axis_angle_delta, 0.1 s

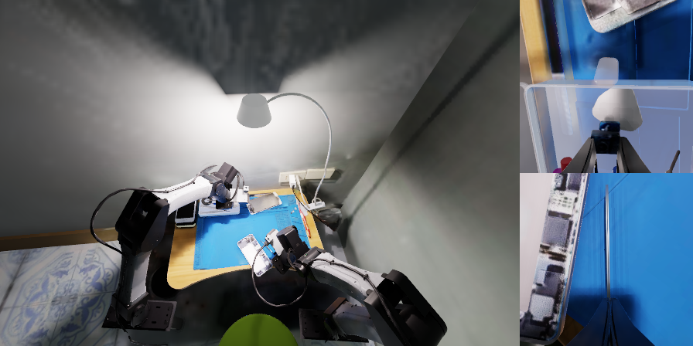R 208 -128 18, 33 35 -88, 73 -68 0, 1. L 421 75 32, 28 -16 -95, -96 -9 -27, 16. Camera -57 -52 844, 62 0 -78, 4 -100 3

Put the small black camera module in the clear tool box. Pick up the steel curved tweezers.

right position: -0.1 0.0 1.7; rotation: 0.66 -0.75 -0.03 3.9; gripper: 0.0
left position: 0.5 0.2 0.1; rotation: -0.35 -0.93 0.11 1.0; gripper: 3.1
